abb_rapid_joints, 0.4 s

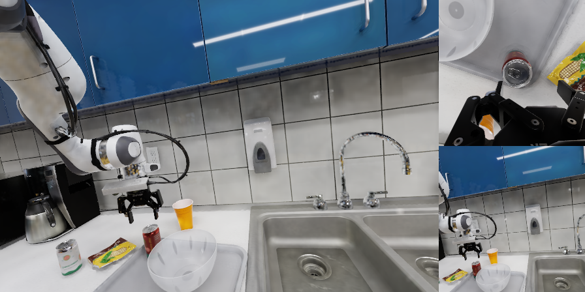R joints 7 15 6 -121 -3 137 -3, 565 125 134, 1 0 -100, -25 97 -1, 88. Camera 46 -308 430, 97 22 -11, 20 -97 -14
MoveAbsJ [6.6,15.0,6.0,-121.2,-2.8,137.1,-2.9], vmax, fine, tool0;
g_MoveTo 87.8;

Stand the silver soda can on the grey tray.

MoveAbsJ [11.6,12.0,9.0,-121.2,-2.5,133.4,4.7], vmax, fine, tool0;
